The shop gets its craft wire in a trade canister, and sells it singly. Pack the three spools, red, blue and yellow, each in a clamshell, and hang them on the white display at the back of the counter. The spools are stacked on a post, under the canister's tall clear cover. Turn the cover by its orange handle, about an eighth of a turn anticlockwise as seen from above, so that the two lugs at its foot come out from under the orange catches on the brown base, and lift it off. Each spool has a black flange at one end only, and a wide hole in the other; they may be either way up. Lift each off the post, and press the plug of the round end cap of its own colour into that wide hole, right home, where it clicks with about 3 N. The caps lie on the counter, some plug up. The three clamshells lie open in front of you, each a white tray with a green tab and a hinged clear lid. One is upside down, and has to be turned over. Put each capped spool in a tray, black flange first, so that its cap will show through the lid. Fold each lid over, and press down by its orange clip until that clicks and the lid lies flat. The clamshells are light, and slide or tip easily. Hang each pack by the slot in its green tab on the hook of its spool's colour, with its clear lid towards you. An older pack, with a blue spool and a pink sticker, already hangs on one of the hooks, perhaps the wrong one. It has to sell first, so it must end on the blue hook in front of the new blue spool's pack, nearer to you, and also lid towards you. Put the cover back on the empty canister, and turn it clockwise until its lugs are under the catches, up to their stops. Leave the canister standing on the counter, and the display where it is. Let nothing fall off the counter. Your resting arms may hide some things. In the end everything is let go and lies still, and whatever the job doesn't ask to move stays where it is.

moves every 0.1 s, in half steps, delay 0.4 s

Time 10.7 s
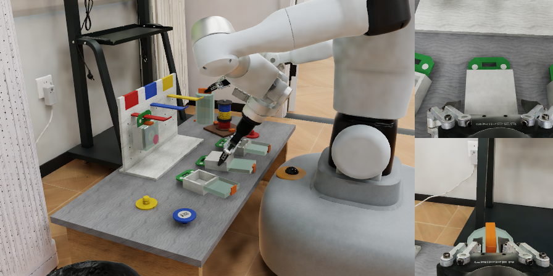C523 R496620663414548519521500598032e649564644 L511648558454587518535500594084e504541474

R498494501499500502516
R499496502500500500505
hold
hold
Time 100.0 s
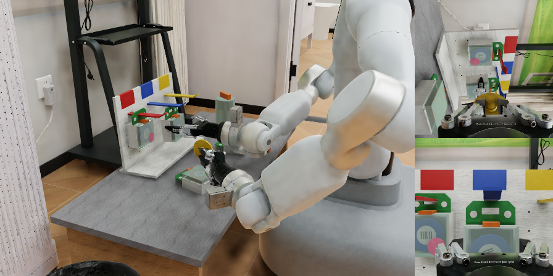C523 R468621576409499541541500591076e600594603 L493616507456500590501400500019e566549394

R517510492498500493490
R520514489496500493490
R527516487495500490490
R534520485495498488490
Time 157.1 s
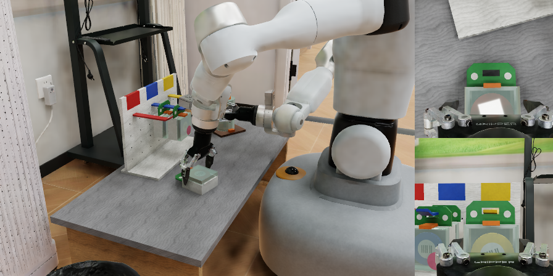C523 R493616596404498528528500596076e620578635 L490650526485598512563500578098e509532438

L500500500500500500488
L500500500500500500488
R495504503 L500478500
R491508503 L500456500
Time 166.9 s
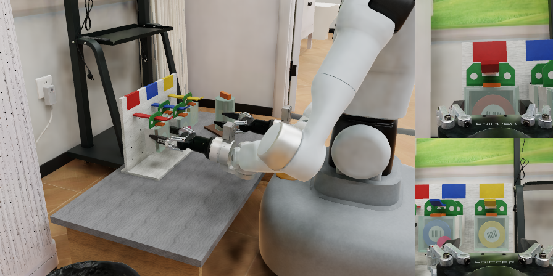C523 R506621590407489534534501594091e636590621 L458618550408486537537502593076e545587442

hold
hold
hold
hold
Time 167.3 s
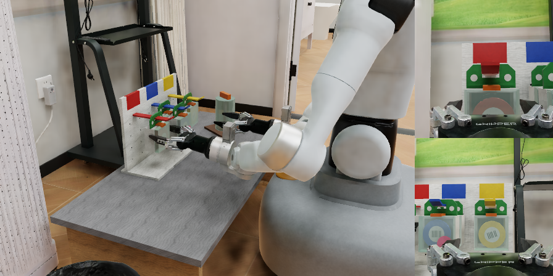C523 R506621590407489534534501594091e636590621 L458617550408486537537501593090e545587442

L517504492
L533504487
L564512473
L585514465
L597520462e561510455
L596518464e569510458
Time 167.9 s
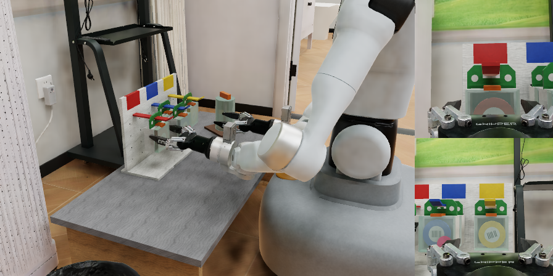C523 R506621590407489534534501594091e636590621 L459617549408485537537501593092e546587441

L573518465
L552512473
L525504486
L510504495e517502492
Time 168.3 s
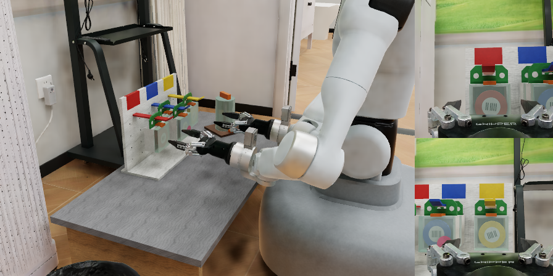C523 R506621590407489534534501594091e636590621 L475619543408485537538501593092e553588434

Le512502495
hold
hold
hold
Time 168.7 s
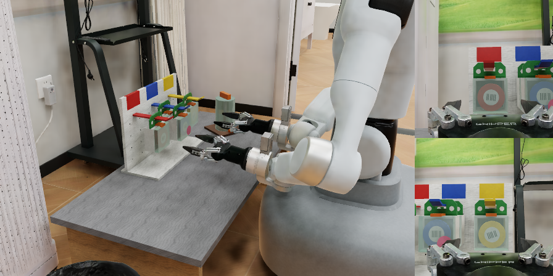C523 R506621590407489534534501594091e636590621 L484621539408486537537501593092e559589431

hold
hold
hold
hold
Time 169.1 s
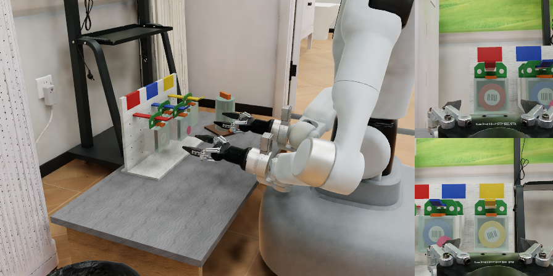C523 R506621590407489534534501594091e636590621 L483621539408486537537501593092e560589430

hold
hold
hold
hold
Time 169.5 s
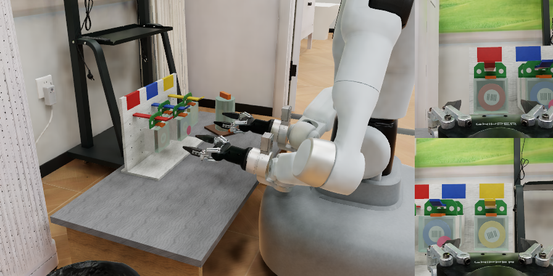C523 R506621590407489534534501594091e636590621 L484621539408486537537501593092e560589430

hold
hold
hold
hold
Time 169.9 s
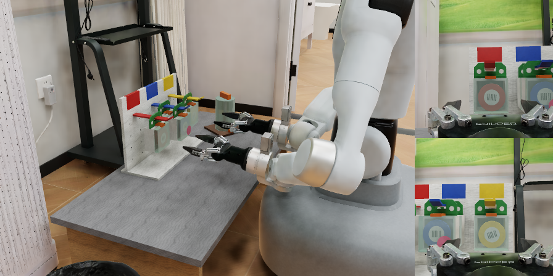C523 R506621590407489534534501594091e636590621 L484621539408486537537501593092e560589430

hold
hold
hold
hold
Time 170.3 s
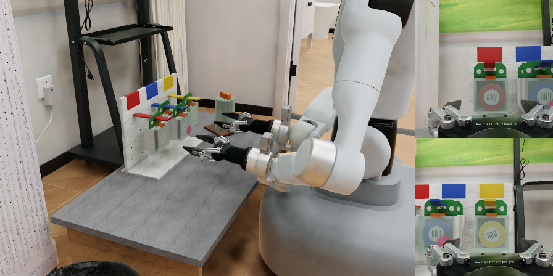C523 R506621590407489534534501594091e636590621 L484621539408486537537501593092e560589430

done
